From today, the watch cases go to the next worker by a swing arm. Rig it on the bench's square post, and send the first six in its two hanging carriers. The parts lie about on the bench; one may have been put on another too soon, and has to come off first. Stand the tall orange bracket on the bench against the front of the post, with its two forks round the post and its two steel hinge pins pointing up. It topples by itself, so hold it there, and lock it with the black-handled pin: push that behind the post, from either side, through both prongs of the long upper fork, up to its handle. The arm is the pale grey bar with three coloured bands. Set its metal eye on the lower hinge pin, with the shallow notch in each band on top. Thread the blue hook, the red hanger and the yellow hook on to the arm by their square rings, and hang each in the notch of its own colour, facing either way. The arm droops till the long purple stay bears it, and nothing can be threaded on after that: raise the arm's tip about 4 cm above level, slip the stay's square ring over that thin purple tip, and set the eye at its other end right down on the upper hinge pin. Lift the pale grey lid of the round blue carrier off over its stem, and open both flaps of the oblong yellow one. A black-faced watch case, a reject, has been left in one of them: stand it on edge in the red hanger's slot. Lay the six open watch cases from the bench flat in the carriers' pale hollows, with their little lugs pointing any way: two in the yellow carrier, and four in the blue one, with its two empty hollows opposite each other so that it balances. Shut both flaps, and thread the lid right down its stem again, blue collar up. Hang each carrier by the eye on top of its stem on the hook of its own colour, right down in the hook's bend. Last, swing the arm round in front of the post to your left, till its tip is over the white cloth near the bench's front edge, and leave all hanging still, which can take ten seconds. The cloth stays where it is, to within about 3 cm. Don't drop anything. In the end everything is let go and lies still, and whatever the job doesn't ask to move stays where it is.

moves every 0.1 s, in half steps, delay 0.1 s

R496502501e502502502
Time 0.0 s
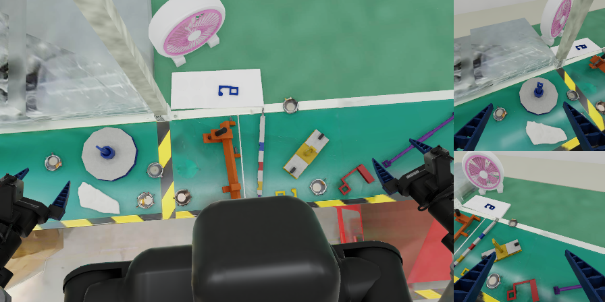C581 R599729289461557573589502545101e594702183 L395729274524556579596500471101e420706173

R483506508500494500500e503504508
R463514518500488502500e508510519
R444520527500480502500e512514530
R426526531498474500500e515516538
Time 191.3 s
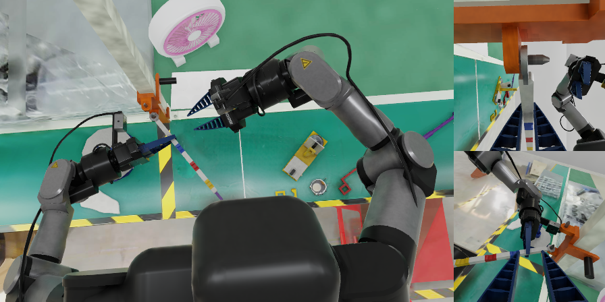C581 R481718304416546471458479588031e584692277 L468744300591501542501400500014e405711217

R501508506
hold
hold
hold
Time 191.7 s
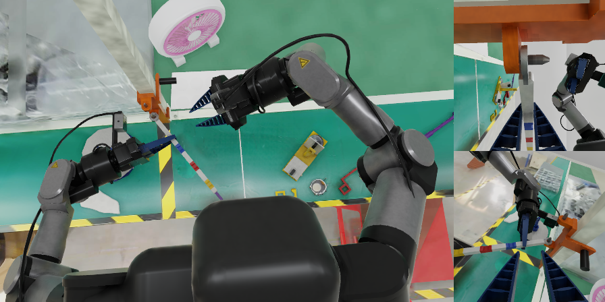C581 R481720306417549472457477588031e583691278 L468744300591501542501400500014e405711217

R500508502500500498500e500500500
R502522500503500492500e496500501
R502542500508498487500e492502503
R501560496510494483500e485504504
R501578494515492478500e481504506
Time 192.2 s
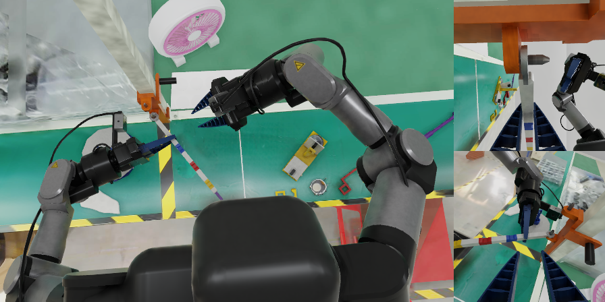C581 R482727307421556474455477586031e583691278 L468744300591501542501400500014e405711217

R506590497520490472500e477506505
R512598498522486469500e473506507
R518602502525484465500e471506508
R525604507529482463500e469506506
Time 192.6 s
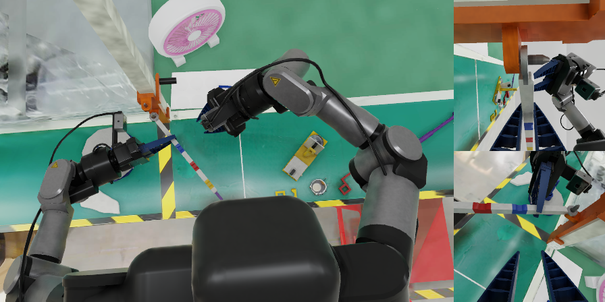C581 R485746307437575479443475579031e578692279 L468744300591501542501400500014e405711217

R531600512533480464500e469506506
R536594521535478462500e469506506
R537584529537476460500e465504506
R536570535537474462500e463504505
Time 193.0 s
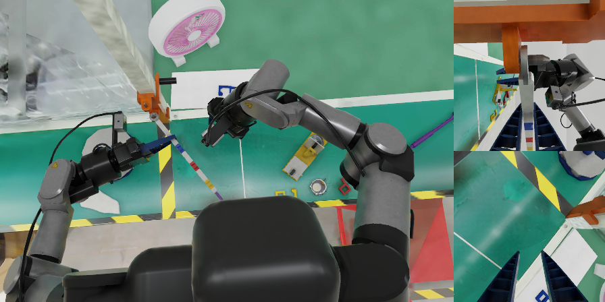C581 R493767312463593494426475563031e572693280 L468744300591501542501400500014e405711217

R533558541539472465500e465504504
R530544546541472465500e465504504
R522530549541472467500e466502502
R516518550538472471500e467502502
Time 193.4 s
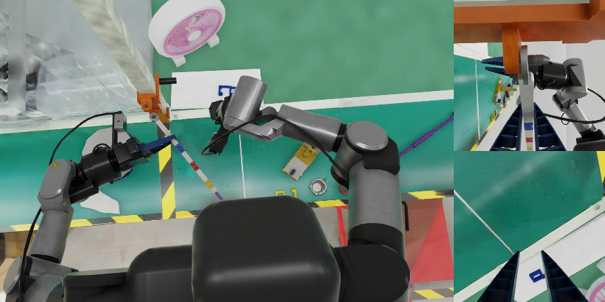C581 R501779324490597521409483537031e565694281 L468744300591501542501400500014e405711217

R510508550536472472500e471502502
R502500547533474476500e474502501
R495492540531476480500e476502501
R492490533526478483500e480500499
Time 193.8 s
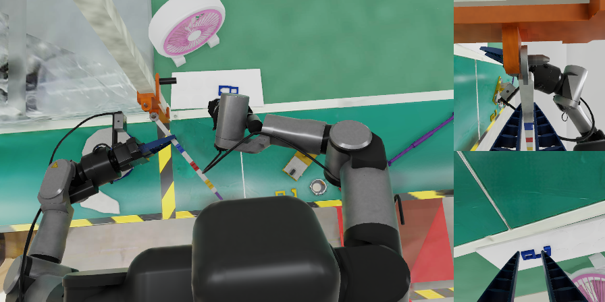C581 R503779333500591542402492518031e561694281 L468744300591501542501400500014e405711217

R491490525522482487500e482500500
R490490519515488490500e486500500
R491494509509492495500e490500499
R494496503e496500499
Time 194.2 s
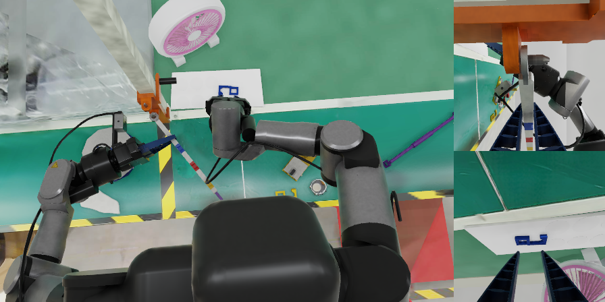C581 R502777339503584555400499506031e558694281 L468744300591501542501400500014e405711217

hold
hold
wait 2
R499510506500500500540
R500520514500500500540
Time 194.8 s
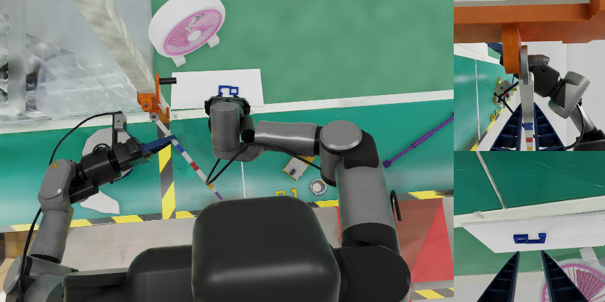C581 R501777340502583556400499505045e557694281 L468744300591501542501400500014e405711217

R502524514500502500534
R502526512500502500515
R500526512500500498505
R502524512
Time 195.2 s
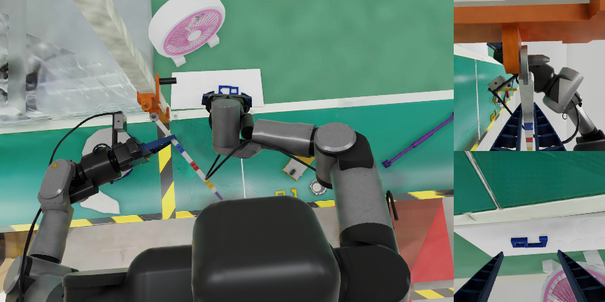C581 R502781343502583556400499505079e555695280 L468744300591501542501400500014e405711217

R502524514
R502526514
R502526512
R501516504498502500460
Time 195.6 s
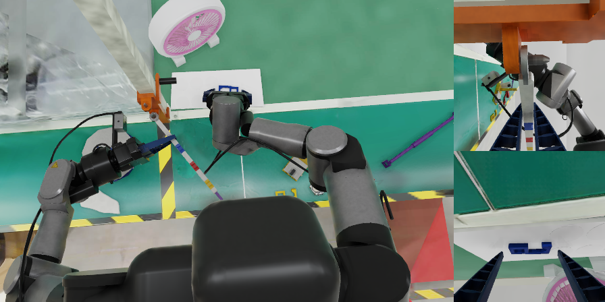C581 R502786346503583556400500505079e551697279 L468744300591501542501400500014e405711217

R502508498498502500460
R498502498500500500460
R498502498500500500460
R498502498500500502460
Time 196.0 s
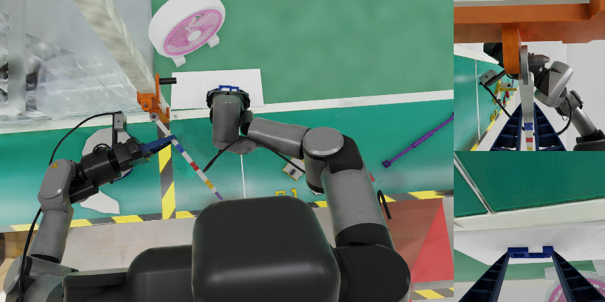C581 R502787347503583556400500506061e550697279 L468744300591501542501400500014e405711217

R499502496498500502460
R500468498
R502432500
R497410506
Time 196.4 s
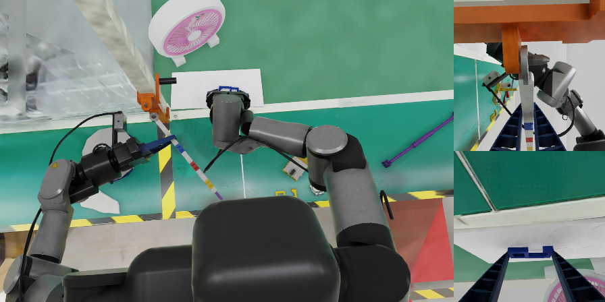C581 R502783346503584555400500506061e552695280 L468744300591501542501400500014e405711217

R498412504
R498448504
R499482504
hold
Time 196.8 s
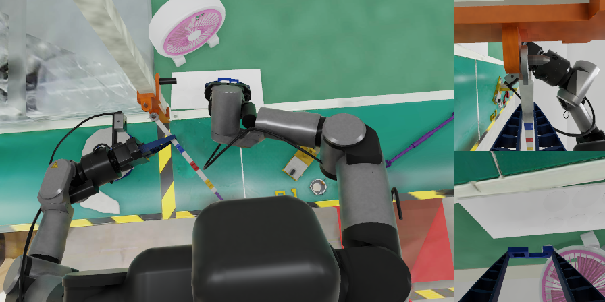C581 R502770347502583555400499505061e557690284 L468744300591501542501400500014e405711217

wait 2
R506508487496502501490e508504497
R520526454483508510490e533512492
R537544412465516520490e567524482
R554546380454522526490e595530470
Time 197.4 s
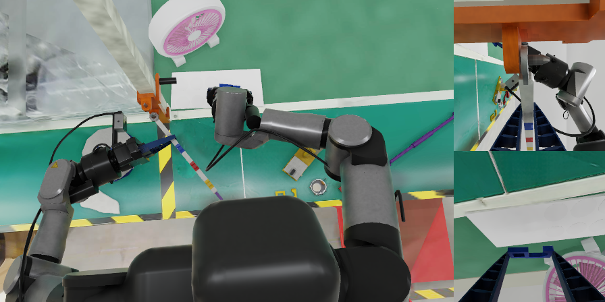C581 R504773340500588547401495509061e563691282 L468744300591501542501400500014e405711217

R556532360452524530490e610528458
R559512356452522530490e616522446
R556492362456518527490e610512441
R552478380465516522490e596504442
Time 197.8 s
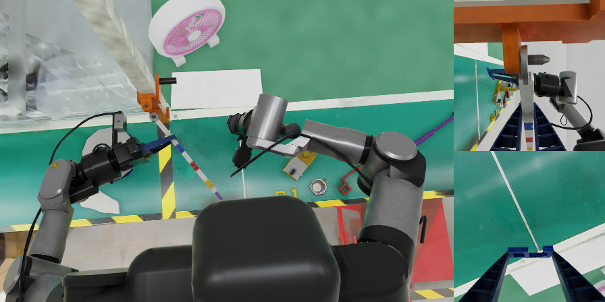C581 R515777311485598516406481528061e583695274 L468744300591501542501400500014e405711217

R541476402476510515490e573498451
R526484441485506508490e544496467
R511494475494502503490e516500486
R502498496
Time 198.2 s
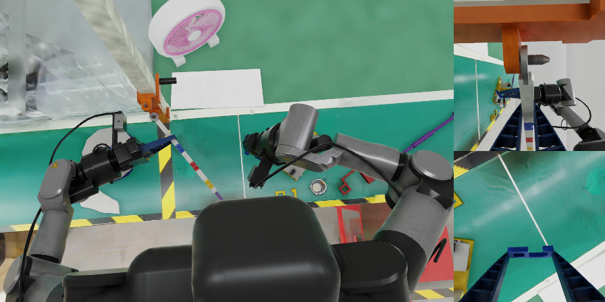C581 R521773295476597502410477537061e596695266 L468744300591501542501400500014e405711217

hold
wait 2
R499502494498502502490e500502498
R493508475489506505490e501508492
R483514447479514509490e502514484
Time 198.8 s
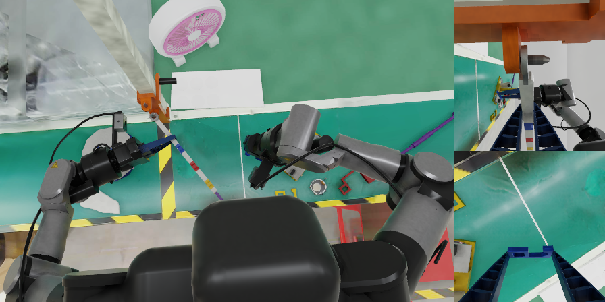C581 R521773293475597500411477539061e597696265 L468744300591501542501400500014e405711217

R474516422468520514490e505522474
R466514401457524519490e507528465
R458508388449532522490e510530457
R451498381443538523490e511532449
